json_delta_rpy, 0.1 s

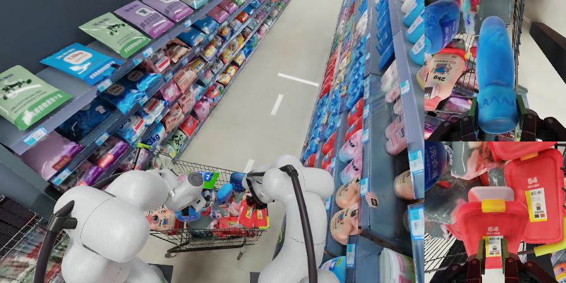R 432 -224 881, -18 25 -95, -27 -94 -19, 24. L 336 171 1064, 2 24 -97, -99 -15 -6, 54. Camera -77 6 2151, 63 3 -78, 7 -100 2

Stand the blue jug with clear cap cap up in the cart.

{"right": {"position": {"x": 0.4, "y": 1.1, "z": -3.4}, "grip": 0.27}, "left": {"position": {"x": -0.5, "y": 0.2, "z": 1.4}, "grip": 0.16}}
